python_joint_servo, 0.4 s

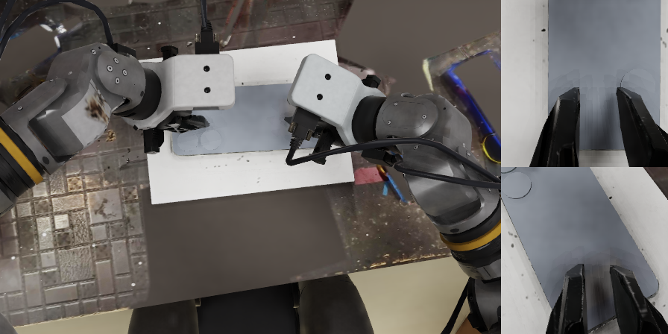R joints -36 -33 23 -15 7 61 55, 299 -53 39, 26 58 -77, 91 -42 0, 15. L joints -78 54 -78 3 -43 36 -49, 302 52 35, 3 -50 -87, -100 -6 0, 21. Camera 149 19 708, 14 -3 -99, -2 -100 3
right.servo_j([-0.633, -0.584, 0.409, -0.260, 0.120, 1.061, 0.958])
right.gripper.move(0.015)
left.servo_j([-1.355, 0.941, -1.353, 0.056, -0.755, 0.625, -0.853])
left.gripper.move(0.021)

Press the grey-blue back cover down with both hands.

right.servo_j([-0.647, -0.563, 0.448, -0.222, 0.100, 1.068, 0.939])
right.gripper.move(0.014)
left.servo_j([-1.329, 0.961, -1.363, 0.062, -0.735, 0.580, -0.861])
left.gripper.move(0.014)
